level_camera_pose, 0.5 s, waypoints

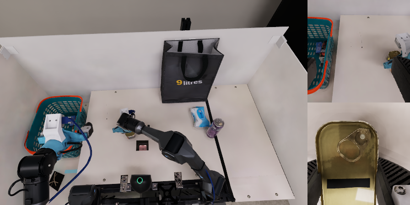R -148 940 408, -6 97 25, 97 -1 26, 53. L -320 632 289, -3 64 77, 100 -2 5, 95. Camera 1114, -1 84 54, 100 1 0
R463735352494597525597499526053 L420658322497564577600498505095

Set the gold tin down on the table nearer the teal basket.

R463735352494597525597499526075
